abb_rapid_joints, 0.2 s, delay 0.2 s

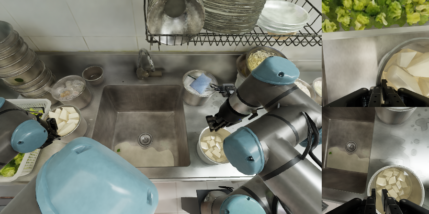R joints -64 -57 -130 -81 97 -159, 285 -232 216, -2 12 -99, 10 -99 -12, 15. L joints -32 -70 -140 -57 86 -207, 292 441 112, 8 0 -100, 99 -9 8, 4. Camera 62 -10 746, 52 -2 -85, -2 -100 1
T_ROB_R: MoveAbsJ [-64.0,-56.8,-130.4,-80.6,96.9,-159.2], vmax, fine, tool0;
T_ROB_R: g_MoveTo 15.2;
T_ROB_L: MoveAbsJ [-32.2,-70.3,-139.6,-57.2,86.3,-207.1], vmax, fine, tool0;
T_ROB_L: g_MoveTo 4.5;

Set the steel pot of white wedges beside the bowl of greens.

T_ROB_R: MoveAbsJ [-56.3,-59.6,-126.7,-78.2,96.4,-162.0], vmax, fine, tool0;
T_ROB_R: g_MoveTo 15.0;
T_ROB_L: MoveAbsJ [-33.2,-62.9,-136.3,-67.6,86.3,-208.1], vmax, fine, tool0;
T_ROB_L: g_MoveTo 0.0;
